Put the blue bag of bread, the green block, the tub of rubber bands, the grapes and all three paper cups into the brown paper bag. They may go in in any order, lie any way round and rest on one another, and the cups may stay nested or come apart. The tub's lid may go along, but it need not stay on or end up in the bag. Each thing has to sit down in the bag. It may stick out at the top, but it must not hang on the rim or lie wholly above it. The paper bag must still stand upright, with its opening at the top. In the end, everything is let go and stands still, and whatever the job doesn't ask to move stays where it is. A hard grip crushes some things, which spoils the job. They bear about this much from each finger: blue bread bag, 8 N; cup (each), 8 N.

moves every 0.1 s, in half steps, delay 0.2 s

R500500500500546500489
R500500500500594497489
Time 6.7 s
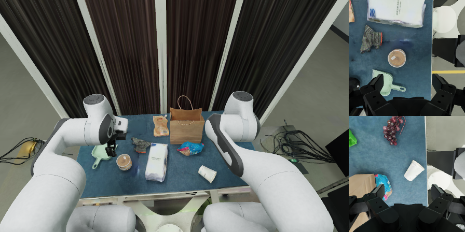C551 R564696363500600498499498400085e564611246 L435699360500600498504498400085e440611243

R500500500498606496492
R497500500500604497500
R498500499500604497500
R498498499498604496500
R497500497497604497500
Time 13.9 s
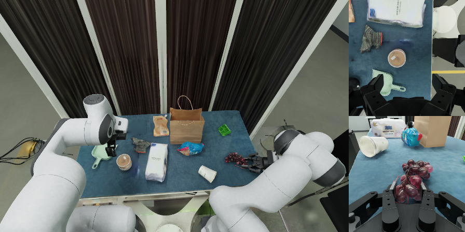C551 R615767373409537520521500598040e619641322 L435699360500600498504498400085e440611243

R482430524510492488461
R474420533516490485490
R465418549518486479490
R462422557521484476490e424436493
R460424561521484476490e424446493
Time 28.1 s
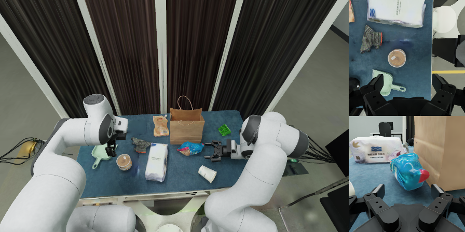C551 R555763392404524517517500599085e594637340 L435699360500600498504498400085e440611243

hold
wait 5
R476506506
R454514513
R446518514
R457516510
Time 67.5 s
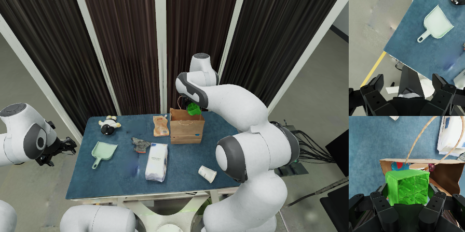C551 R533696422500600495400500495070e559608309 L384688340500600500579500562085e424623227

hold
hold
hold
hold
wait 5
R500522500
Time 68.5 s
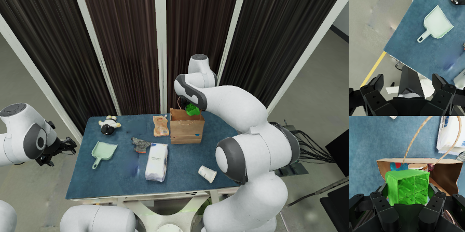C551 R532696421501600497400500496070e559608309 L384688340500600500579500562085e424623227

R499544502498500499490
R499568504499500492490
R502572507502500486490
R500556506502500486490
R503556505503500487490
R505560507503500484490
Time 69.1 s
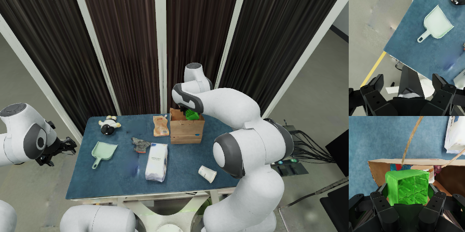C551 R532709422508600496400508496070e558610314 L384688340500600500579500562085e424623227

R503558505503498487490
R500544506502498489490
R506532508502500491490
R502526504502500494490
R499520504503500497490
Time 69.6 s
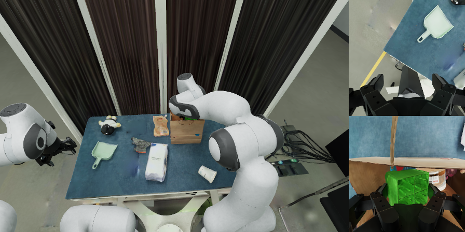C551 R533723423520598498402520495070e556613320 L384688340500600500579500562085e424623227

R502504501501500498514e486500498
R500500500500500500509e484500497
R496500499499500502509
hold
R503476500
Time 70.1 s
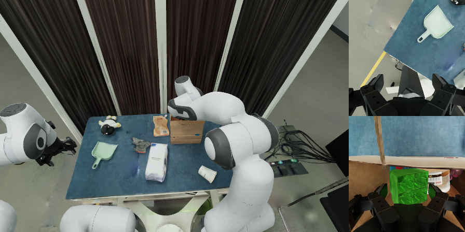C551 R533726424523597498403522495077e554614321 L384688340500600500579500562085e424623227

R500452500
R497416492500500506500
R495404485501500511500
R492400485500500518500
R488402487499500523500
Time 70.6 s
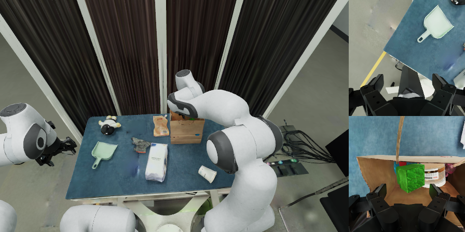C551 R532714423520598499402520496079e555612317 L384688340500600500579500562085e424623227

R480406514500500524500
R476410534500500524500
R484454528500500513500
R498494509
R498512496
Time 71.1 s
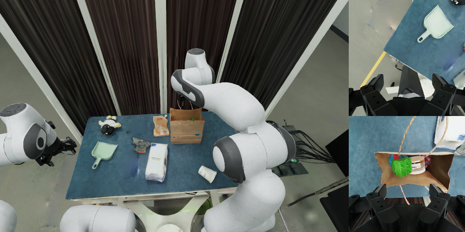C551 R528689426501600500400501496079e557609310 L384688340500600500579500562085e424623227

hold
hold
hold
hold
hold
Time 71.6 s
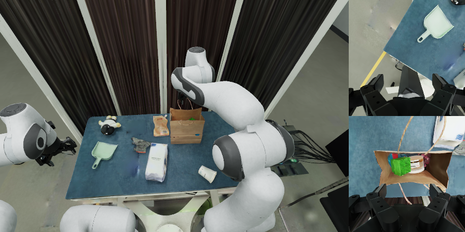C551 R528689427501600500400501496079e558609311 L384688340500600500579500562085e424623227

R528508498492510509506
R555518497486520517506
R551516502488514514500
R540516503490512512500
R535516493487520515500
R544514498491516513500
R551518502494518513500
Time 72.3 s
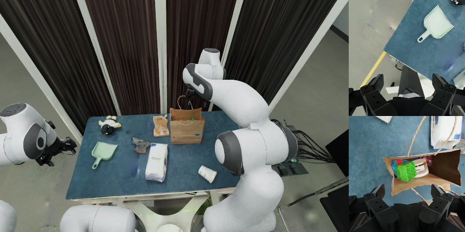C551 R539693425489599490401490512085e560610313 L384688340500600500579500562085e424623227

R539520494491524516500
R538518496494516513500
R545520497495518515500
R538524493494526516500
R535522493495518512500
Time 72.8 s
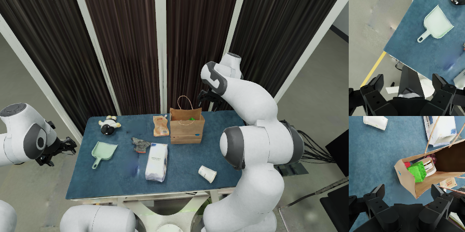C551 R552698424475596487407480531085e565611315 L384688340500600500579500562085e424623227

R539524494498518511500
R528528492495526515500
R548544481494532519500
R549548477493532520500
R529548475494530519500
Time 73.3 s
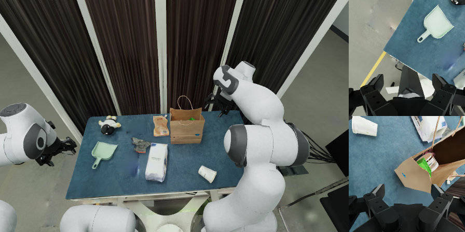C551 R563705421460591489420471552085e568611315 L384688340500600500579500562085e424623227

R525552474494530516500
R517532483496518510500
R513530482496516510500
R511538478495524515500
R517542475498520511500
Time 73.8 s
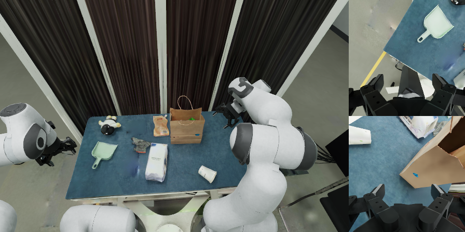C551 R571716415446584495440466572085e572611315 L384688340500600500579500562085e424623227

R518540473498518511500
R507536474494522513500
R509538471495518512500
R515542468496520510500
R508540467497524513500
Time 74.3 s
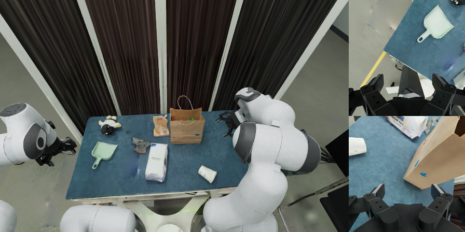C551 R575727407436577502459464584085e574611314 L384688340500600500579500562085e424623227

R507540464498520511500
R510538461498518511500
R506534463494522513500
R506538460494520513500
R508538457497518513500
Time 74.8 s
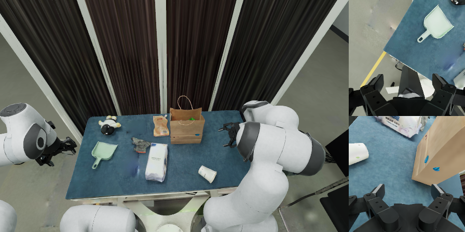C551 R577737397429570511480465592085e577611314 L384688340500600500579500562085e424623227

R505532457497520513500
R504532453497518513500
R505530449495518512500
R502528449494520513500
R500528448495520515500
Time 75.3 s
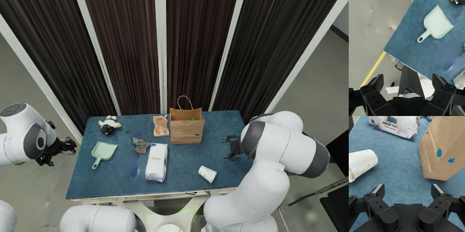C551 R578746384424562521501470595085e580612314 L384688340500600500579500562085e424623227

R502524443495518515500
R500520442495518515500
R498518438495518515500
R497516436494520513500
R497514436494518513500
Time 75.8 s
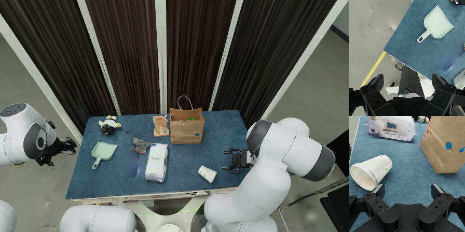C551 R578753368421553530522478595085e584613314 L384688340500600500579500562085e424623227

R494512437494518513500
R497508463498510509500
R496508470496510507500
R491506471492514509500
R490508460495516509500
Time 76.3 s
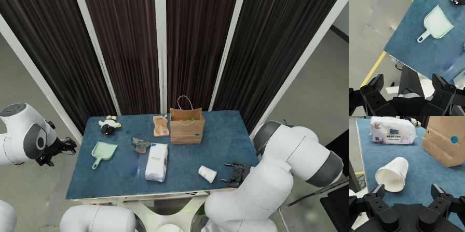C551 R576756353421547539537486592085e589613312 L384688340500600500579500562085e424623227

R495506469499512507500
R497504485499506504500
R494506492496508505500
R490506494496512505500
R488506492497512503500
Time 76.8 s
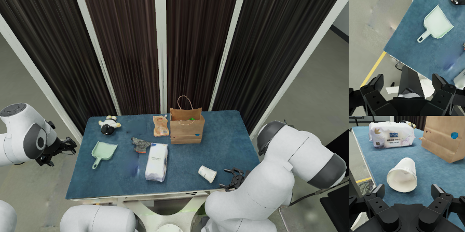C551 R574757346422543545547494588085e591614312 L384688340500600500579500562085e424623227

R490508494496510502500
R494508495496508502500
R493506496496508502500
R494506498497508503500
R497504497e496504510
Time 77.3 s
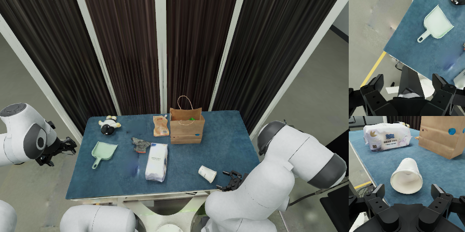C551 R571758344424542550555499584085e591614312 L384688340500600500579500562085e424623227

hold
R503502503
R503502503
R503502503
hold
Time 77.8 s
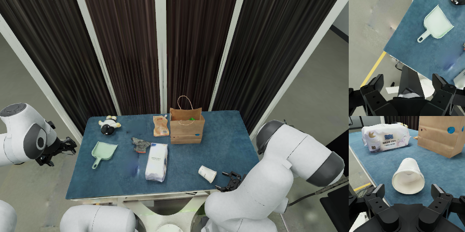C551 R570759343425542551557500582085e591615313 L384688340500600500579500562085e424623227

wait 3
R478514513500504500500
R454528526500508500500
R449530522
R462524523
R475518529
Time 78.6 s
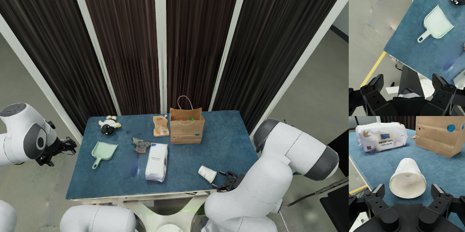C551 R564762347427541554560501580085e591617318 L384688340500600500579500562085e424623227

R476518522
R481514513
R496506507
R498502506
R496502502498502499482
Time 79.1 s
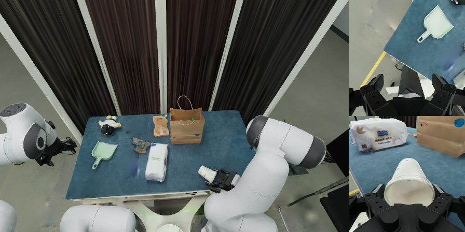C551 R558766352427542554560500580085e589621325 L384688340500600500579500562085e424623227

R497502500498502499482
R500500497500500500485
R500500500500500500493
hold
hold
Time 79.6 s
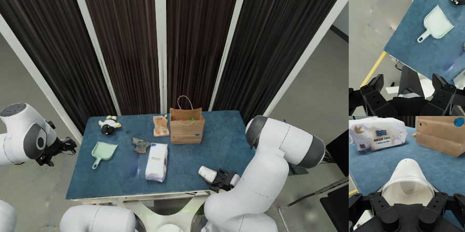C551 R557767352428542555561500580067e589621325 L384688340500600500579500562085e424623227

R505482510501492496500
R509464521504486493500
R515456544506476487500
R517466554509470484500
R512488535504480490500
R511490533504482493500
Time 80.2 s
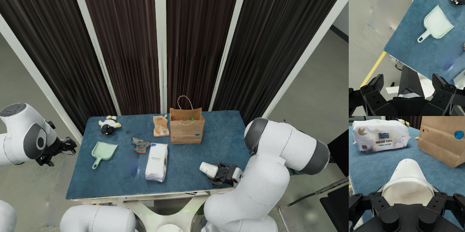C551 R560760359424545547549492587066e584615318 L384688340500600500579500562085e424623227

R514486539509474487500
R520474565510466482500
R516472564509466484500
R513470549509466487500
R519468548510468488500
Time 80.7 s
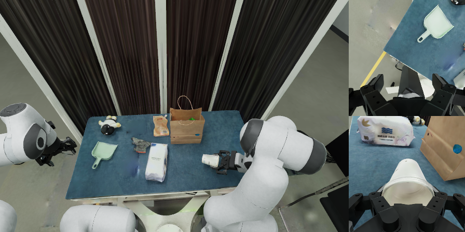C551 R563755372420552532525480595066e580613317 L384688340500600500579500562085e424623227

R514456551509466489500
R508450549508466488500
R507444543508466488500
R509438542509466489500
R505432536508464491500
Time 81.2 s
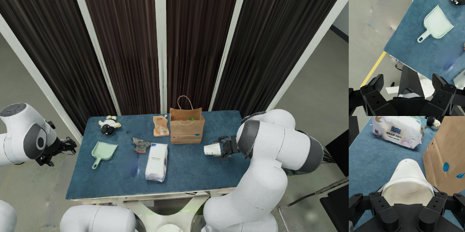C551 R567745385420559512491469595066e577612316 L384688340500600500579500562085e424623227

R504428538507464492500
R500420534507464492500
R501416533508464494500
R496410529508464494500
R492408530507464495500
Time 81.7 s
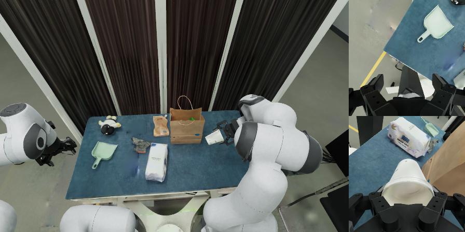C551 R567726395425565491458463583066e575611315 L384688340500600500579500562085e424623227

R484410531509466492500
R480412533512466492500
R468418531515468489500
R463424531515468489500
R454438534519472484500
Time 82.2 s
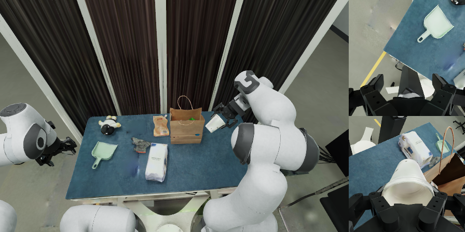C551 R563702404435572475432459560066e572611314 L384688340500600500579500562085e424623227

R450450536520476483500
R446464532523480480500
R445472529523482480500
R467486519515490486500
R466490518516490485500
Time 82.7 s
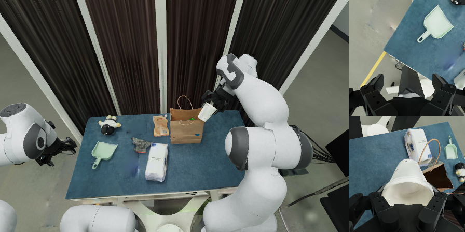C551 R549688413453585476414462533066e567609312 L384688340500600500579500562085e424623227

R459490526523486480500
R459488517517492486500
R461494508515494486500
R471500518521490481500
R442496521529486475500
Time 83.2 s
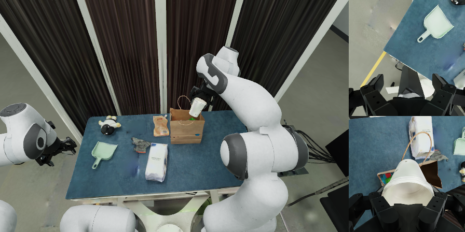C551 R538685419467593486407470519066e563608308 L384688340500600500579500562085e424623227

R434496512528488477500
R478502507516494488500
R486506507513496488500
R478502507516494485500
R464500505519494484500
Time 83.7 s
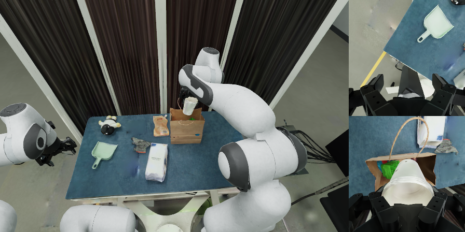C551 R527685422484599503401483505066e560606303 L384688340500600500579500562085e424623227

R480500499511496491500
R497500503508498494500
R493502502509498492500
R482502500512496492500
R484502497509496492500
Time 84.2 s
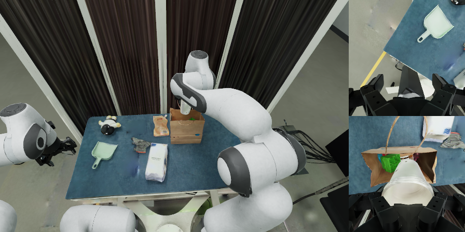C551 R522685424493599513400493499066e558606300 L384688340500600500579500562085e424623227

R492500501508498494500
R490500502508498494500
R489500501508498494500
R496498499
R503496500
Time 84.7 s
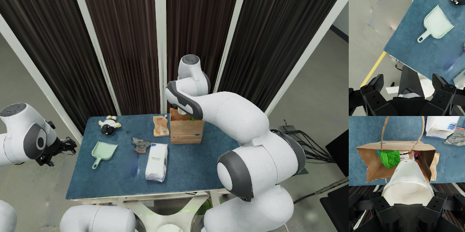C551 R517686424498598521400499495066e558605299 L384688340500600500579500562085e424623227

R503498500
hold
hold
hold
hold
hold
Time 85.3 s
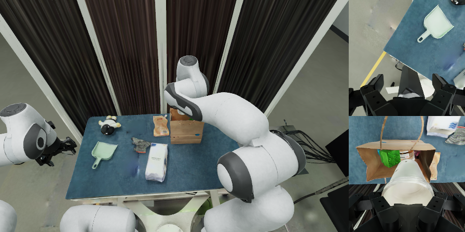C551 R517686424499598522400500495066e558605298 L384688340500600500579500562085e424623227

hold
R510518501504502501500
R520538501510504501500
R517562502508502499500
R504570501
R496556502
R499556504
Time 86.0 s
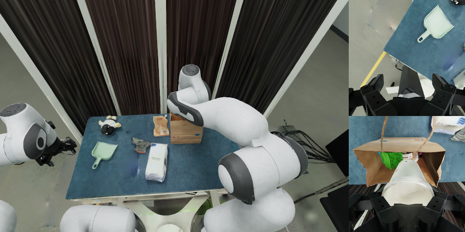C551 R520695424500596526400501496066e558605298 L384688340500600500579500562085e424623227

R500562503
R502558504
R502546504498500499500
R502532504
R500526503
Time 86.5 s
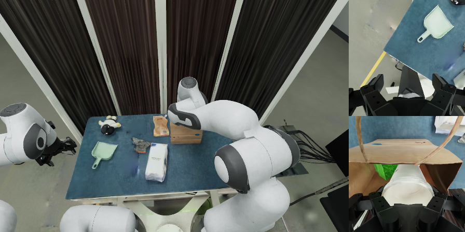C551 R520710424500597526400501496066e557607304 L384688340500600500579500562085e424623227

R499520504
R500508503500502500513
R502502501500502500513
R502500501500500500510
hold
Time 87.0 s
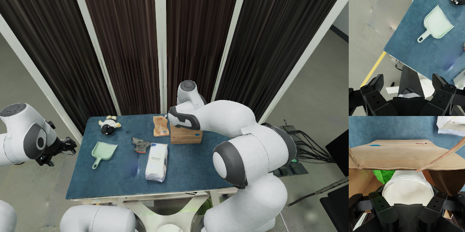C551 R520715424500597526400501497073e556608306 L384688340500600500579500562085e424623227

R502476501
R502450501
R505426485487500500500
R508424472473500501500
R509412487469500502500
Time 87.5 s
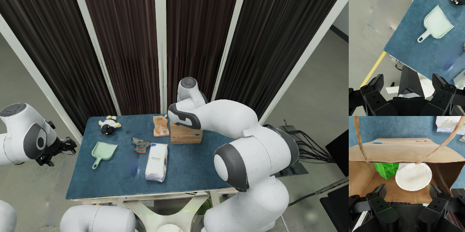C551 R520708424500597525400501497079e557607305 L384688340500600500579500562085e424623227

R512398508470500501500
R509398526476498500500
R503402539482498500500
R499448528492500501500
R499486507
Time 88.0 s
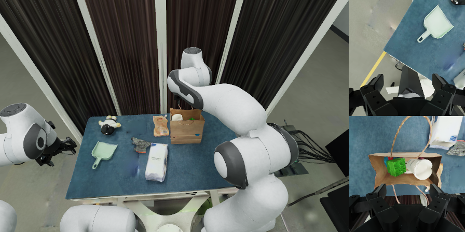C551 R523683424500600503400501496079e557608307 L384688340500600500579500562085e424623227

R498510496
R497502497
R498496499
hold
hold
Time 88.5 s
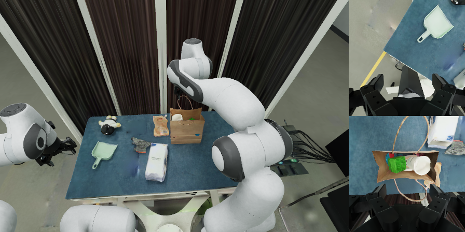C551 R523679427500600500400500496079e557609311 L384688340500600500579500562085e424623227

hold
hold
hold
hold
hold
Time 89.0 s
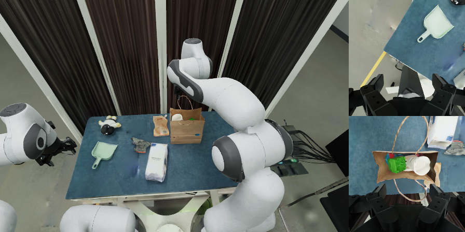C551 R523679426500600500400500496079e557609311 L384688340500600500579500562085e424623227

hold
hold
hold
hold
hold
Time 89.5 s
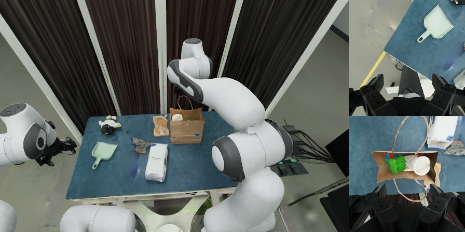C551 R523679426500600500400500496079e557609311 L384688340500600500579500562085e424623227

hold
hold
hold
hold
hold
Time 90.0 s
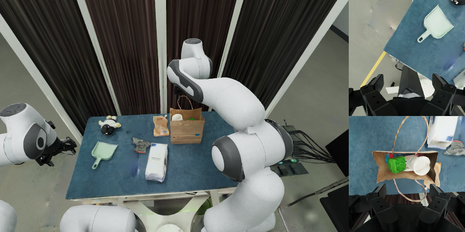C551 R523679426500600500400500496079e557609311 L384688340500600500579500562085e424623227

done
